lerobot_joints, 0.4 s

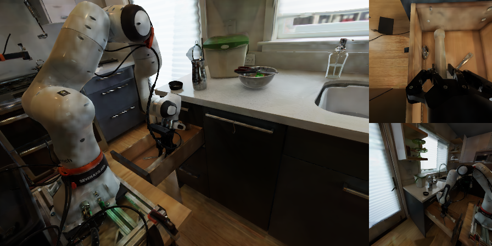R joints 5 44 5 -128 2 144 8, 358 86 -273, -47 0 -88, 2 100 -1, 42. Camera -100 -567 370, 62 61 -50, 64 -76 -13
{"j1.pos": 5.5, "j2.pos": 43.8, "j3.pos": 4.7, "j4.pos": -127.7, "j5.pos": 2.1, "j6.pos": 144.2, "j7.pos": 8.3, "grip.pos": 49}

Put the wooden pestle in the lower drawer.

{"j1.pos": 5.4, "j2.pos": 44.5, "j3.pos": 4.7, "j4.pos": -127.7, "j5.pos": 1.8, "j6.pos": 146.0, "j7.pos": 7.9, "grip.pos": 63}
